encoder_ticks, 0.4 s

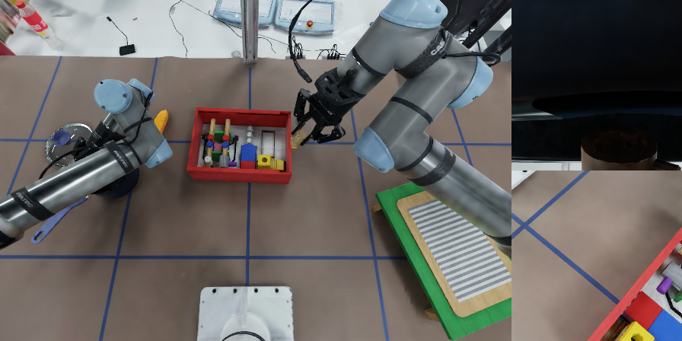R joints 51 -55 104 -89 145 -68, 476 -138 274, -18 39 -90, 79 61 11, 30. L joints -46 -134 -65 -27 -112 27, 426 485 122, -72 61 -33, -65 -76 0, 54. Camera 188 -20 788, 36 -1 -93, 0 -100 1
2633,1422,3226,1037,3694,1273,30,1523,521,1305,1740,770,2357,54

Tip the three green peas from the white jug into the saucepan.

2633,1422,3226,1037,3694,1273,0,1534,473,1406,1756,795,2375,15
